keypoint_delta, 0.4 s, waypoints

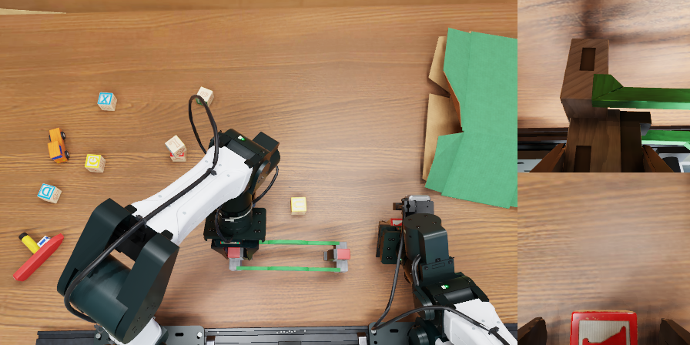R 265 858 181, 1 78 63, 100 0 -2, 58. L -48 796 122, 0 89 -45, 100 -1 -3, 36. Camera 882, -1 94 33, 100 1 0

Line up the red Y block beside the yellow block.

R500500500504500500495500500 L494515498468495490539494486
